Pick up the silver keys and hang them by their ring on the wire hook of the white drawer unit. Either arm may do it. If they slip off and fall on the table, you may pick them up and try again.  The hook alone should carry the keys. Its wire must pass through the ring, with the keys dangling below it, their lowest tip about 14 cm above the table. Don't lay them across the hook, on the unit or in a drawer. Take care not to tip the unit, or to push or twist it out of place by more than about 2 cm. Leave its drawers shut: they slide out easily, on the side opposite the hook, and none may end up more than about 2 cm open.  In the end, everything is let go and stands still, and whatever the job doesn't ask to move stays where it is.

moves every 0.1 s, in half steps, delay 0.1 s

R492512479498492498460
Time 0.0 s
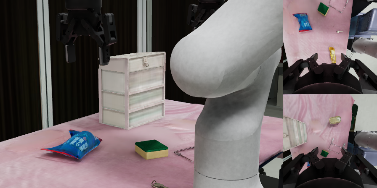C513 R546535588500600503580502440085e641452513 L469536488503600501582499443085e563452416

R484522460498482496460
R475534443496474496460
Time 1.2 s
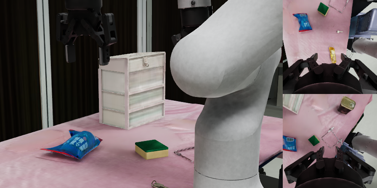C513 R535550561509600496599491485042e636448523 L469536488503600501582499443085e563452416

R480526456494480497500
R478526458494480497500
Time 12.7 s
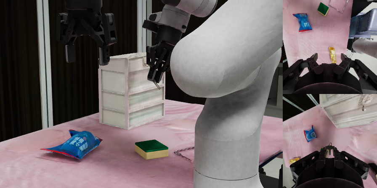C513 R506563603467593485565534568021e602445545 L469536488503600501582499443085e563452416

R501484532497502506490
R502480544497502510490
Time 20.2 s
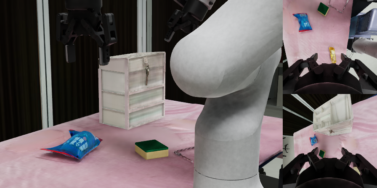C513 R523543627452587485562545564085e613444543 L469536488503600501582499443085e563452416

hold
hold
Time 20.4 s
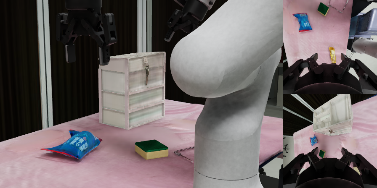C513 R523543627452587485562545564085e613444543 L469536488503600501582499443085e563452416

hold
hold
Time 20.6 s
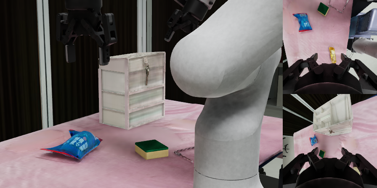C513 R523543627452587485562545564085e613444543 L469536488503600501582499443085e563452416

hold
hold
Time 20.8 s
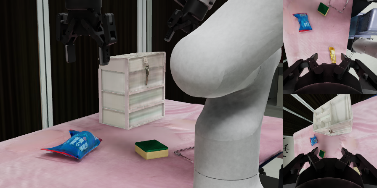C513 R523543627452587485562545564085e613444543 L469536488503600501582499443085e563452416

hold
hold
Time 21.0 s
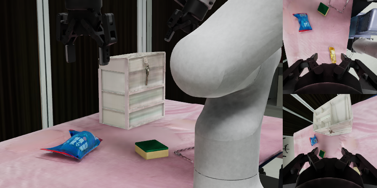C513 R523543627452587485562545564085e613444543 L469536488503600501582499443085e563452416

hold
hold
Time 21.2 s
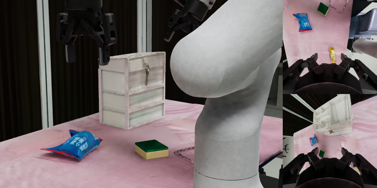C513 R523543627452587485562545564085e613444543 L469536488503600501582499443085e563452416

hold
hold
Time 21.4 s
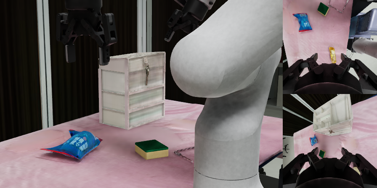C513 R523543627452587485562545564085e613444543 L469536488503600501582499443085e563452416

done
